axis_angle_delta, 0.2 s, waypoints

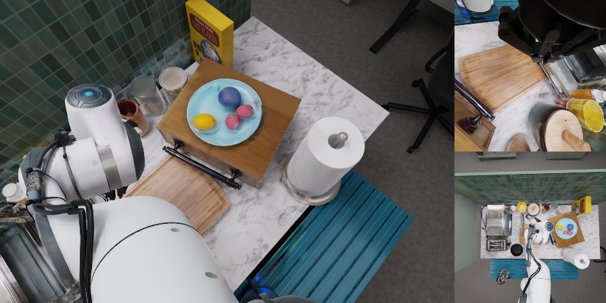R 532 31 209, -2 33 -94, 50 82 28, 10. Camera 207 -92 938, 26 -24 -94, -71 -70 -1

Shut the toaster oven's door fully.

position: 0.7 0.7 -6.0; rotation: 0.66 -0.45 0.60 21.4; gripper: 0.0
